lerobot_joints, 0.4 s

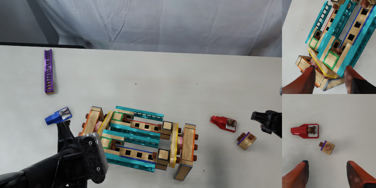R joints -11 67 -51 -1 55 8, 262 -354 221, 43 -12 -90, -32 -95 -2, 44. L joints -65 56 -48 31 59 -5, 161 107 264, 60 -31 -74, -80 -32 -51, 35. Camera -7 -9 758, 55 3 -83, 5 -100 0
{"right_j1.pos": -11.3, "right_j2.pos": 66.6, "right_j3.pos": -51.4, "right_j4.pos": -1.4, "right_j5.pos": 54.7, "right_j6.pos": 7.6, "right_grip.pos": 44, "left_j1.pos": -65.1, "left_j2.pos": 55.9, "left_j3.pos": -48.1, "left_j4.pos": 31.1, "left_j5.pos": 59.1, "left_j6.pos": -5.5, "left_grip.pos": 36}

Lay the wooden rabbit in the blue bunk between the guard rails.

{"right_j1.pos": -11.3, "right_j2.pos": 66.6, "right_j3.pos": -51.4, "right_j4.pos": -1.4, "right_j5.pos": 54.7, "right_j6.pos": 7.6, "right_grip.pos": 46, "left_j1.pos": -46.7, "left_j2.pos": 60.9, "left_j3.pos": -53.6, "left_j4.pos": 16.8, "left_j5.pos": 62.6, "left_j6.pos": -13.2, "left_grip.pos": 35}
